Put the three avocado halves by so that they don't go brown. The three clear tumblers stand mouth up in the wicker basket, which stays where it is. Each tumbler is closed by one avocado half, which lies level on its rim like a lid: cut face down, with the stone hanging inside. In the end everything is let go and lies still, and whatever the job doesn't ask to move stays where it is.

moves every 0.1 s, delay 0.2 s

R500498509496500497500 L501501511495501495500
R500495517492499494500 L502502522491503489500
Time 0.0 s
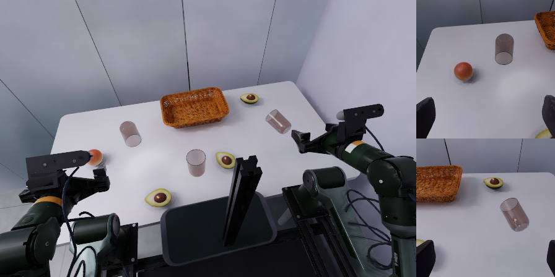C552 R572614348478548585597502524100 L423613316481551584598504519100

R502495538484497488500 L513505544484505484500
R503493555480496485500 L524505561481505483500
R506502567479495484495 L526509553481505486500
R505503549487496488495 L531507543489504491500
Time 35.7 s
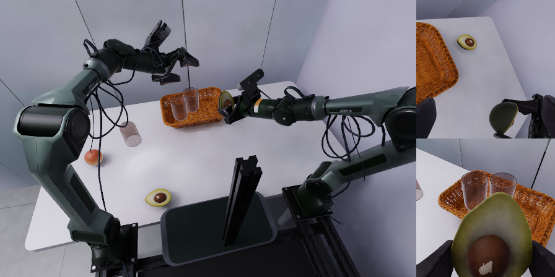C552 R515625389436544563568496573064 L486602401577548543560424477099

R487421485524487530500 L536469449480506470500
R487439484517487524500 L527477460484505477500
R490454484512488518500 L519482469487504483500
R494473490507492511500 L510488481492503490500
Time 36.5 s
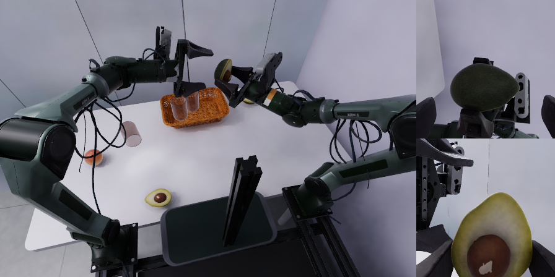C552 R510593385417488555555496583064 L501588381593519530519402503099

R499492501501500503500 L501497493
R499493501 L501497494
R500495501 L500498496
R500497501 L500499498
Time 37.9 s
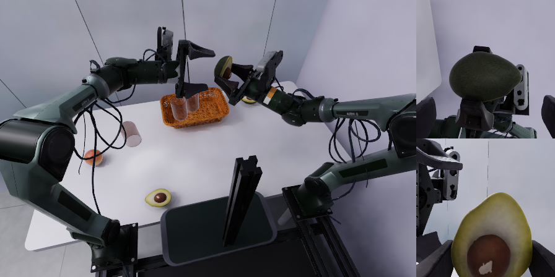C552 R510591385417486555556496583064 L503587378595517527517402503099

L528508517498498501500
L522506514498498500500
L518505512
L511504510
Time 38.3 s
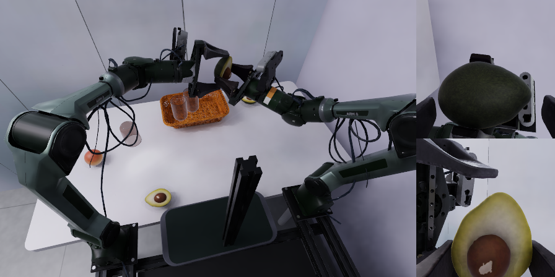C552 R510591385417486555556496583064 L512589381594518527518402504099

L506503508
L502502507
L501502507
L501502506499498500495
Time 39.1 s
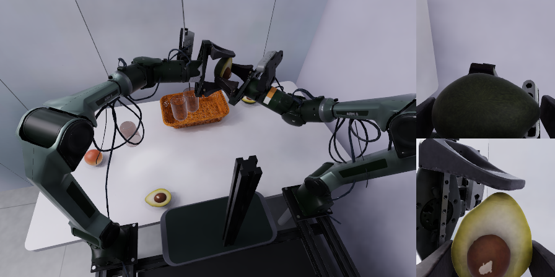C552 R510591385417486555556496583064 L516590384594518528518402505093

L500500501500500500490
L500500501500500500495
L500500500500500500495
L500500500500500500495
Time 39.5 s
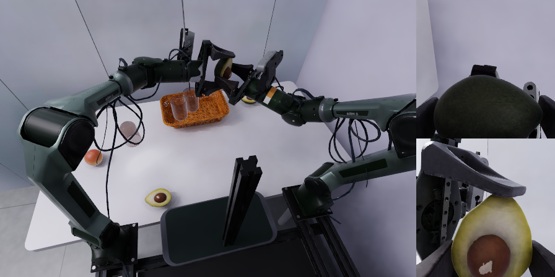C552 R510591386418486555556496583064 L516590384594518529518402505090

L500500500500500500505
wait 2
R500501499499499500528
R500501500499499500528
R501501500499500500518
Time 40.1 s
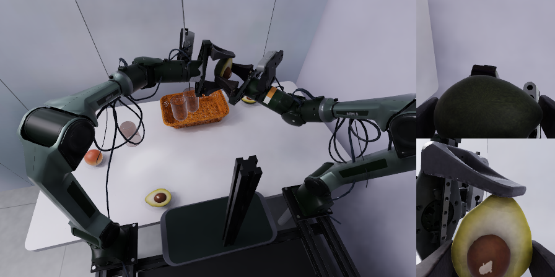C552 R510591385418486555556496583068 L516590384594518529518402506090

hold
hold
R502500501
hold
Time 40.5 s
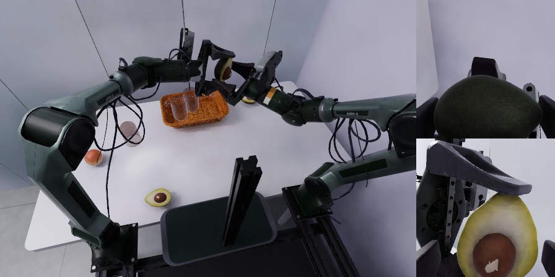C552 R510592385417486554555497584090 L516590384594518529518402506090

R507501499 L496501500501500501500
R512502497500501499500 L491502501503500502500
R526505501501505496500 L483507505507500506500
R536507505501509494500 L475511509511500509500
R539511529501516489500 L470519516516500514500
R537514550500522485500 L469525520520501518500
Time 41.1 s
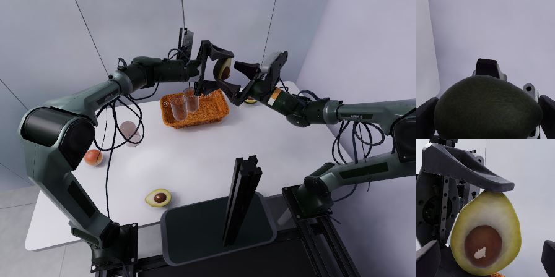C552 R515592386419487557558495581090 L514591385594519530520402502090

R535517565499525481500 L471530524522502521500
R534518572498526479500 L472533527523502522500
R536523573495525479500 L472533528523503522500
R539527571493524478500 L471533529523503522500
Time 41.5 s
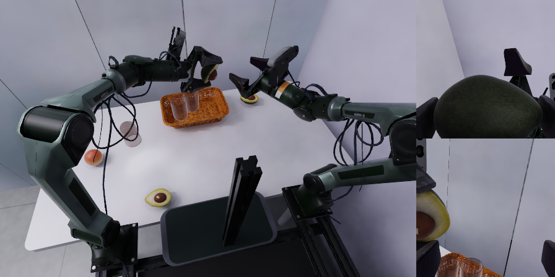C552 R527597400432499574573484567091 L505598392590528534536408483090

R541533566490522477500 L469532530522503523500
R543537562487520477500 L468532530522503523500
R544544556483517477500 L466532529521504524500
R544548552480515477500 L465533529520505524500
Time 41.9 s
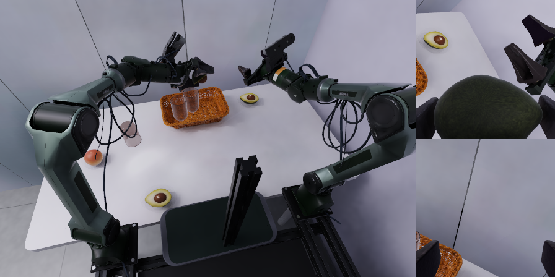C552 R538604420453517587581470550091 L499607400585537538551422463090

R542555545476511477500 L463533528520506524500
R540560539473507478500 L462533527519506524500
R534567529468500482500 L460532525519507525500
R528573522465493485500 L460532525518507525500
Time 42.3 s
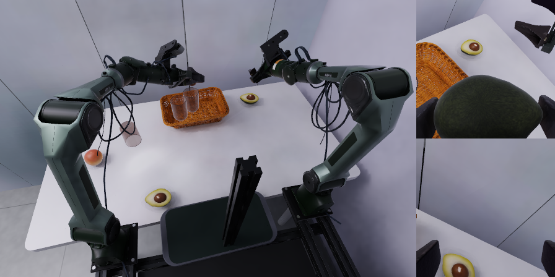C552 R553622440479548585579458544091 L488618409576549542564449443090

R513571512464484493500 L461529522516508524500
R502567505465478499500 L462528520515507522500
R493552499472475505500 L466524517512507519500
R487539496478475509500 L470520514511506517500
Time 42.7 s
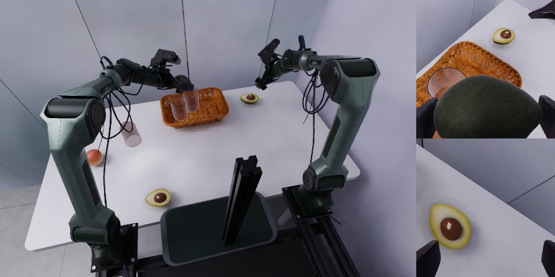C552 R562645448484579559569467564091 L477628417568558546567477430090

R487524496486479510500 L476515511508504513500
R488514496491484509500 L480512508506503511500
R493505497495490506500 L485507506504502507500
R496501498498495504500 L489504504502501505500
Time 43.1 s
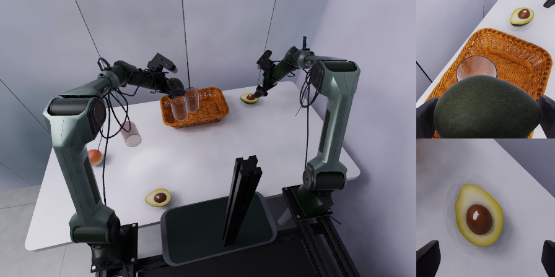C552 R559659447466588532552489585091 L470634420562562548564495423090

R498499499499498502500 L491502503501500503500
L493501502
L493502501
L493502501
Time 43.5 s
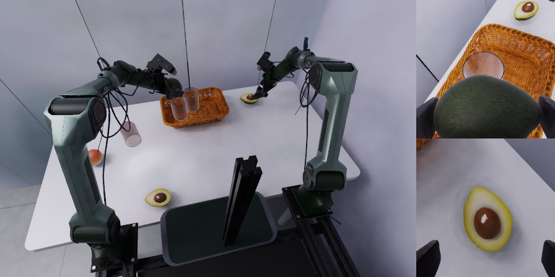C552 R558660447461588528547493588091 L469635421560563548563499422090

L494502501
L497501500
hold
hold
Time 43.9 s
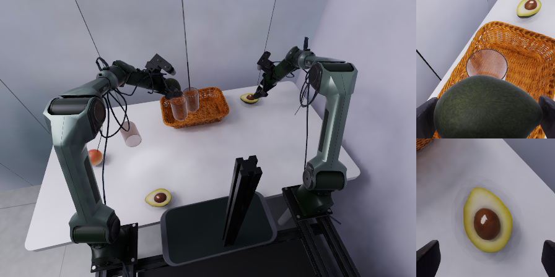C552 R558659447460587528547493588091 L467635422559564549563500423090

hold
R497505502500501500500 L505503505
R494511504 L510506510
R488523507500503500500 L518511519
R484531510500504500500 L527515525500499499500
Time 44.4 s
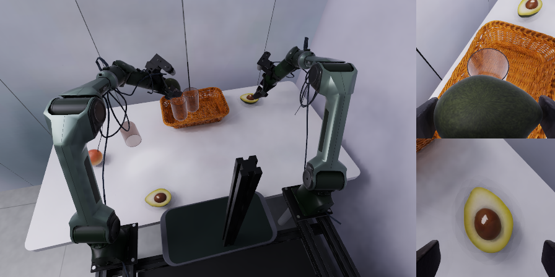C552 R558660447460588527547494588091 L467636423559564549563501423090

R481533512501504500500 L535520528
R480531512501504500500 L537524529
R484523511502503500500 L530525523
R488516510502502500500 L523524517
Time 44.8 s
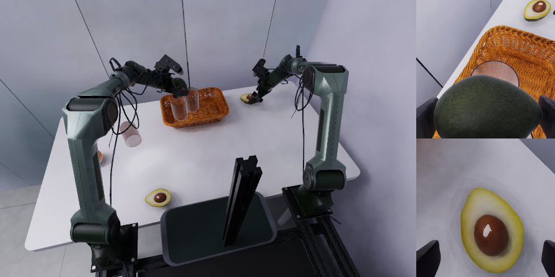C552 R554670448461588526549496587091 L474642431559564549564500423090

R492508508 L514520510
R495502506 L509515506
R496499505502501500495 L506510503
R496498504502501500495 L505505503
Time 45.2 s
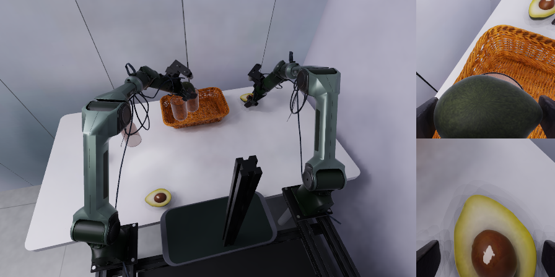C552 R552676450461588527550496586091 L480651435559565548564500423090

R496499504502501500490 L505503502
R496499503502501499490 L504503501
R497499502501501499490 L504503501
R498500501500501500490 L504503500
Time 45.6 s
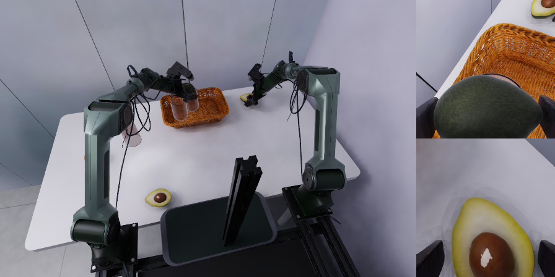C552 R551676451461588528550495586081 L481652436559565549564500423090

R500500500500500500490 L504503500
R501500500500500499490 L504503500
R501500500500500499490 L503503500
R501500500500500500490 L502502499
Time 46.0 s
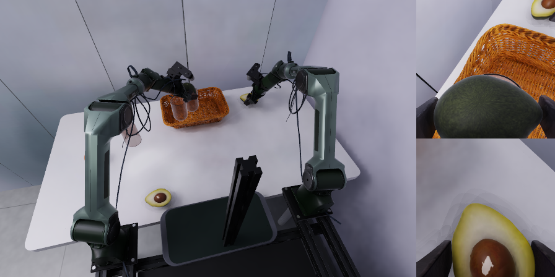C552 R550676451461587529551495586069 L481652436559564549564500423090

R501500500500500500490 L501502499
R501500500500500500490
R501500500500500500490
R501500500500500500495
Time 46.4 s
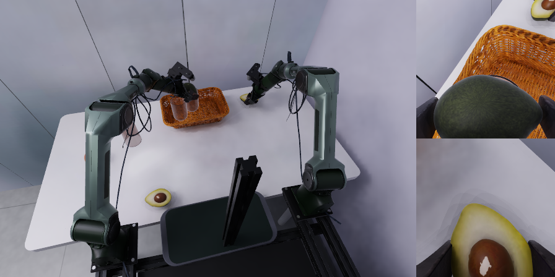C552 R550676451461588529551495586063 L482652436559564549564500423090

R501496500500500500495 L500501499499499499514
R501492500500500500495 L500501499499499499510
R501482500500502499505 L500500500500500500507
R501471501501503499500 L500498501
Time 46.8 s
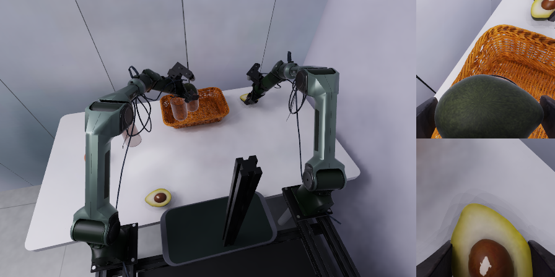C552 R550676451461588529551495586062 L482653436559564549564500424095

R502460504503512499500 L497491499
R502454507506520498500 L494487496
R500456509509528500500 L488475490500499499500
R499460512513532503500 L482462484
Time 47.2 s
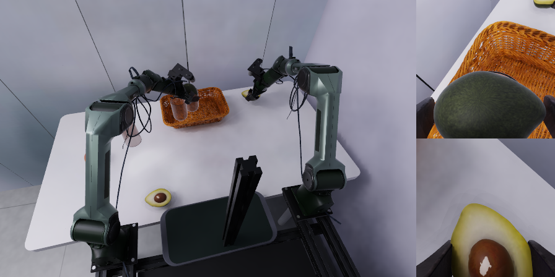C552 R552668452465588533558493581062 L482654436559565549564499423099

R495460511516532508500 L481445478495495492500
R490457510519531513500 L481436474490491486500
R482450507522526519500 L491442475483486478500
R476445504523523523500 L499453477478483474500
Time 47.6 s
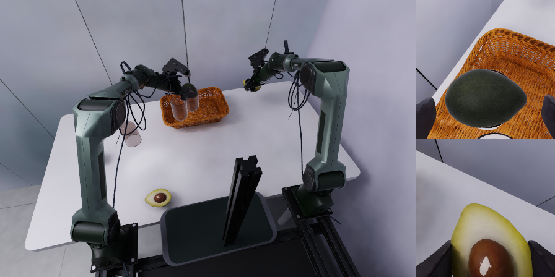C552 R551657455478582553582486556062 L478643431560563549567495426099

R468441497523516528500 L505464480475481470500
R462438491522512532500 L509470482473481469500
R458439482519505534500 L509470483472481469500
R455440476517499536500 L508469484472482469500
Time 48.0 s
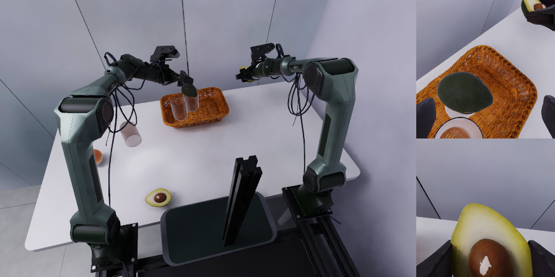C552 R543642456478561576595498530062 L477629425566558548574461445099

R453444468513494536500 L508467483472482470500
R452447463510491536500 L508467482472483470500
R454450457506488535500 L508466481471484470500
R455453452504485534500 L509466480471486469500
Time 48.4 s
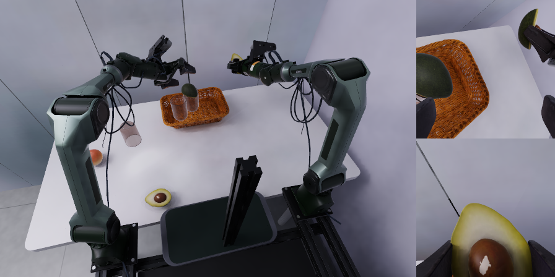C552 R529625449461536585591529530062 L480621421573550546564426479099

R458456447501483533500 L511464477470487469500
R460459444499481532500 L512463475470488469500
R464463440497479530500 L514461471469490469500
R467465438495478528500 L516460469469491469500
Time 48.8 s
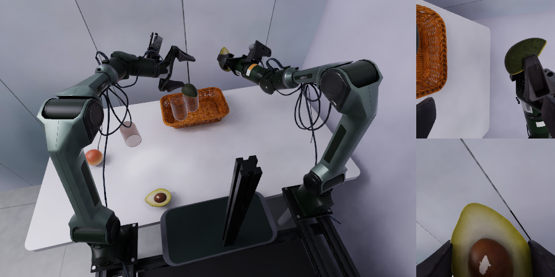C552 R515612435440515578569558542062 L484612415579541545538409517099

R473470442494479524500 L518462467472494472500
R477474447494481521500 L519464467474496474500
R484480459495485515500 L517470471480499480500
R489485468496488511500 L513476476485500484500
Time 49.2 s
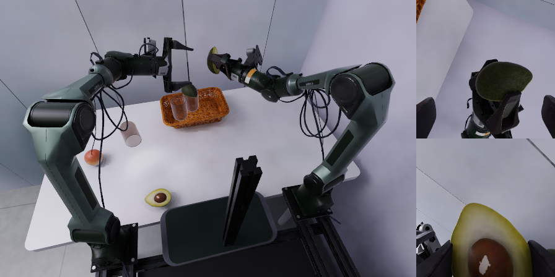C552 R505603419424500565542576549062 L487603408584532544508412547099

R495490480499493506500 L508484484492501491500
R497493488500496504500 L505489489496502495500
R499495493 L503491492499502498500
R499495495 L503492493
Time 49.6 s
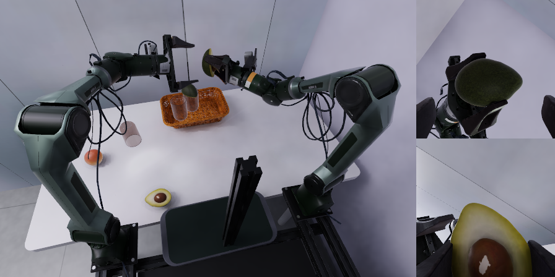C552 R501599408416492554524584549062 L491596402587524542491423564099

R500496495 L503492494
R500496495 L503493494
R500496496 L503494494
R500496498 L502495496
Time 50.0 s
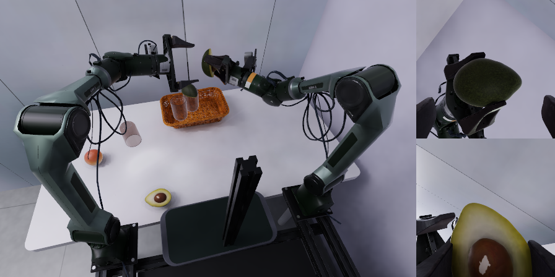C552 R500599408416491553522584549062 L491596401588524542490424565099

R500498499 L501498498
hold
hold
hold
